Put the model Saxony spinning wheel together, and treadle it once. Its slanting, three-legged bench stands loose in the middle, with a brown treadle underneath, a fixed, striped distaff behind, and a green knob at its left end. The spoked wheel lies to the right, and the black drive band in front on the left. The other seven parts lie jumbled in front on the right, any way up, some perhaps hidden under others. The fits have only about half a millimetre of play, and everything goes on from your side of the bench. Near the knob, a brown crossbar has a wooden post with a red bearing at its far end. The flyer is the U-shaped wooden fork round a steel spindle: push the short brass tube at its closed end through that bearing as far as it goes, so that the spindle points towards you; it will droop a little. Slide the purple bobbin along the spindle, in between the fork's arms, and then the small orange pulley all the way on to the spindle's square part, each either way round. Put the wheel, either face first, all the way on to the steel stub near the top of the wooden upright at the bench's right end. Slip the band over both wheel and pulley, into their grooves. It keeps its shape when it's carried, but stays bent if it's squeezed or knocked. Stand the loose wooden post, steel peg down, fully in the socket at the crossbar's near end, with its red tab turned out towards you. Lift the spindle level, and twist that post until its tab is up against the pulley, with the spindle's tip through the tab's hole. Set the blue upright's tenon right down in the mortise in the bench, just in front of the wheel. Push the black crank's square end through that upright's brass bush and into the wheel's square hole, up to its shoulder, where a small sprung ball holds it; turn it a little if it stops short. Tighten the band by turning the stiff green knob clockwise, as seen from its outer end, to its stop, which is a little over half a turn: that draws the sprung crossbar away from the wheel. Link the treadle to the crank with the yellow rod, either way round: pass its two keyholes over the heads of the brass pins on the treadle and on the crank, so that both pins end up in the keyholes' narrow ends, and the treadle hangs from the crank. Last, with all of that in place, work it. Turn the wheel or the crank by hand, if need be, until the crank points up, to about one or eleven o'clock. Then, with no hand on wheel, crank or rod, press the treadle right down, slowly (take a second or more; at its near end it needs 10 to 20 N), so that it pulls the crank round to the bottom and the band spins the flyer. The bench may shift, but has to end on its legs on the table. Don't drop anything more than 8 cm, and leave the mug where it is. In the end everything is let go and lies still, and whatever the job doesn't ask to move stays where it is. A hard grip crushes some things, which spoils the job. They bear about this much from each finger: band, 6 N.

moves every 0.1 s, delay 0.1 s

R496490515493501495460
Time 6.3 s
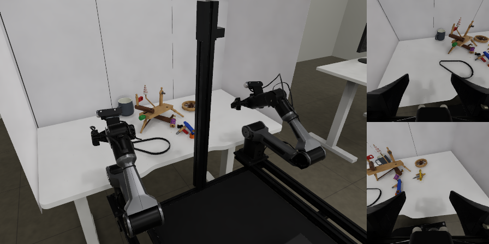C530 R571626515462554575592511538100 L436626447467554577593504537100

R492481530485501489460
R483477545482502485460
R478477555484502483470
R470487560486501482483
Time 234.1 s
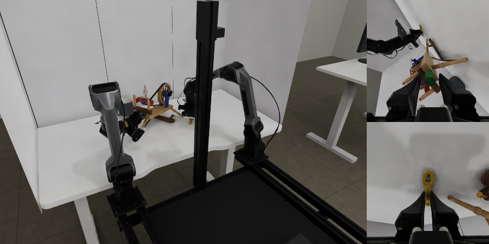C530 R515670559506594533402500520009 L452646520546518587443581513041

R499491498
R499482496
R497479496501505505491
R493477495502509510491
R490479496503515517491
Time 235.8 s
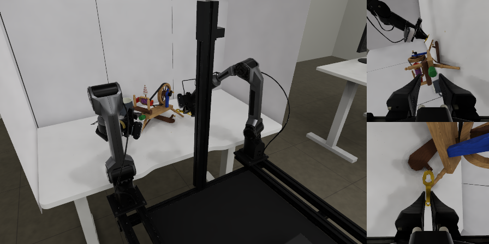C530 R503659559459579545484445582009 L450642510541521589479597486041

R487486498484520539491 L499502491476485462500
R488487496480520539491 L500501492477485462500
R489488495476520539491 L501501492477485462500
R489489495476516536491 L501501493478485462500
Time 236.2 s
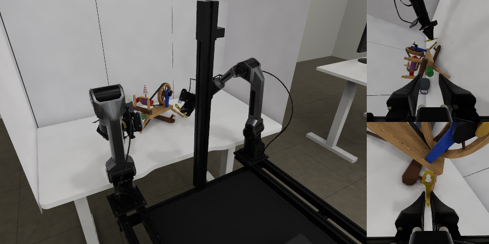C530 R500657558441568544524463589009 L450641507537526589522590464041

R488491494477513532491 L501501493478485462500
R484495497482508525491 L503502494479485462500
R480499500487505518491 L503503494479484462500
R485500500493502511491 L503504495479484462500
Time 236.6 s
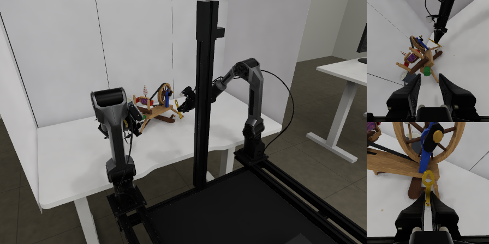C530 R495655558428557541546494589009 L452640505534530589563563454041

R491497501497501507491 L502504496479483462500
R494493501499501505491 L501504497480483461500
R495493500500500504491 L502504497480482462500
R496493500500500504491 L500504498486488474500
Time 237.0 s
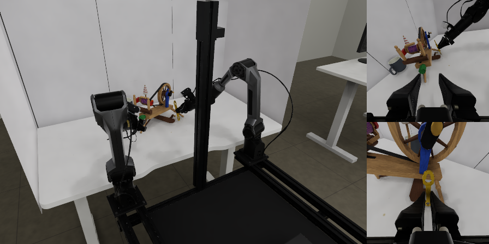C530 R494656558427556539547500588009 L453640504533535588589520459041

R497494500500500503491 L499504499492493487500
R497495500 L497503500497497496500
R498496500 L498503499
R499497500 L497503500
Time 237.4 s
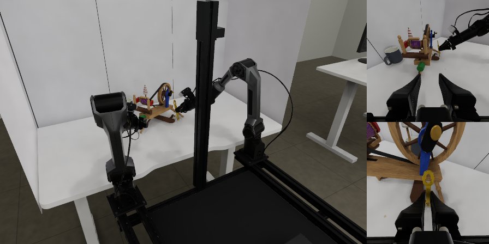C530 R493656558426554539547501588009 L454641503532536587594501465041

R499498500 L497502500
L497502500
L498501500
hold
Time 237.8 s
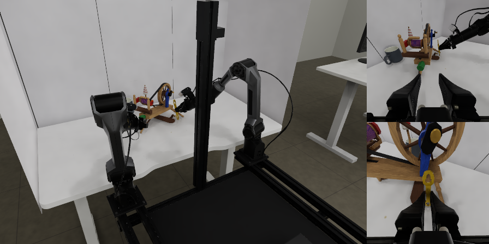C530 R493655558426554540548501588009 L454641503532537587594501465041

hold
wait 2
R498499501
R495499502501499500491
R494500503
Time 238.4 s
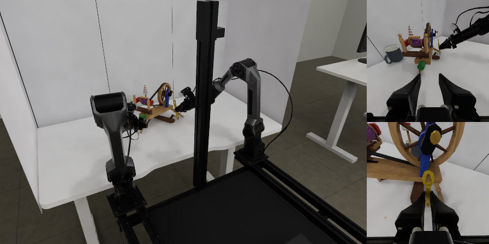C530 R492655558425553540547501588009 L453641503531537587594501466041

R494503503
R496505501
R498505500
R500505499
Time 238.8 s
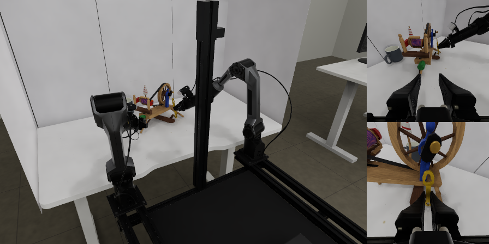C530 R490654560424552540547501588009 L453641503531537587594501466041

R500506499
R501506499
R501506499
R501505500
R501504500
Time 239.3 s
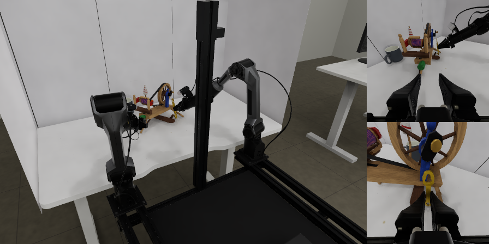C530 R490654559425552540547501588009 L453641503531537587594501466041

R501502500
hold
hold
hold
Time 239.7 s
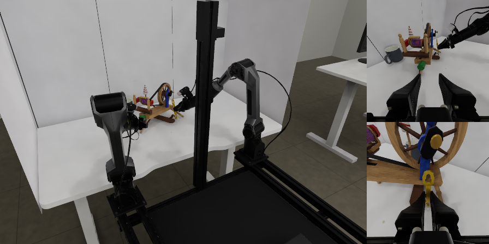C530 R490655559425553540547501588009 L453641503531537587594501466041

hold
R499500500
R498500501501499500491
R497501501
R497501501
R497501501
R497501501
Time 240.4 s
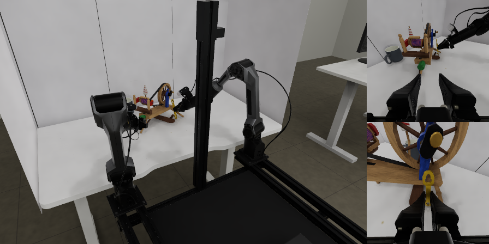C530 R490655560425553539547501588009 L453641503531537587594501466041

R497501500
R497500500
R497500501
R497500501
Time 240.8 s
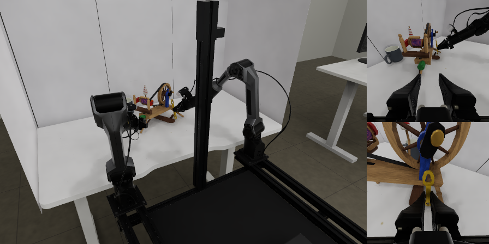C530 R490656560425553539547501588009 L453641503531537587594501466041

R497501501
R497501500
R497501500
R498500500
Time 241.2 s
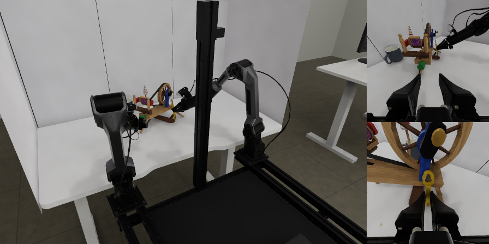C530 R489656560425553539546500589009 L453641503531537587594501466041

hold
hold
R500498500502500504491
R501496500504500508491
R503495499506500511491
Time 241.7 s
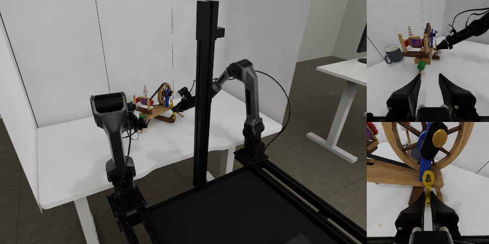C530 R488655560424551539546500589009 L453641503531537587594501466041

R505496498506500511491
R506495499505501511491
R506493499505501511491
R506491500504501510491
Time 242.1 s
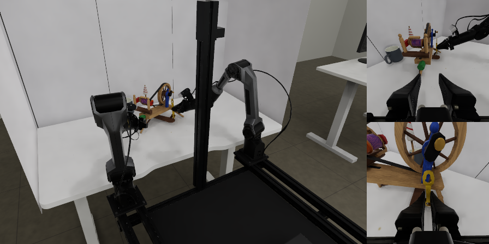C530 R488654560419542541545500589009 L453641503531537587594501466041

R506489500503501510491
R506488501502501508491
R505487501501501508491
R504487501499501507491
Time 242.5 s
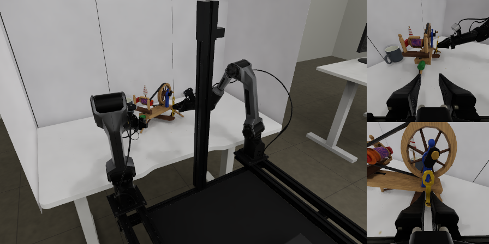C530 R489651560415531543546501589009 L453641503531537587594501466041

R504485501498501507491
R503485501498500507491
R502482500498500507491
R502481500499500507491
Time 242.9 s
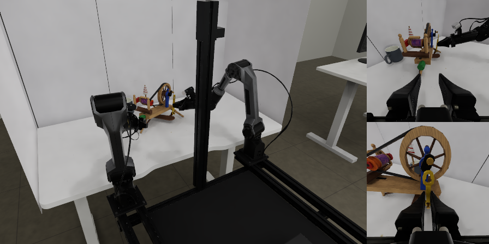C530 R489649561414528544547506588009 L453641503531537587594501466041

R501480500499500507491
R500480501500500508491
R499479501500500508491
R499482500501499506491
